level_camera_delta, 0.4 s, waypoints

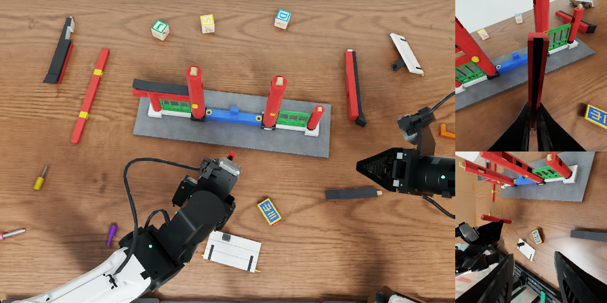R 249 680 213, -68 67 31, 72 68 10, 45. L -3 770 225, 36 52 78, 86 14 -49, 9. Camera 885, 1 94 33, 100 -1 0

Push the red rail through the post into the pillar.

R465500479450518526501 L557489489541539522491
